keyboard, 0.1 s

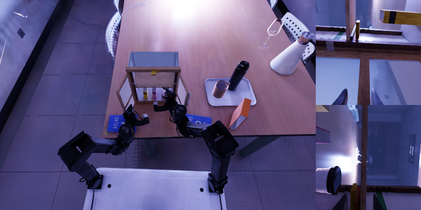R 34 791 552, -32 0 95, 0 -100 0, 25. L -161 815 465, 1 2 100, 4 100 -2, 24. Camera 962, -2 86 51, 100 2 0

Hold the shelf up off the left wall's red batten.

L> d1 f1 w3 x1
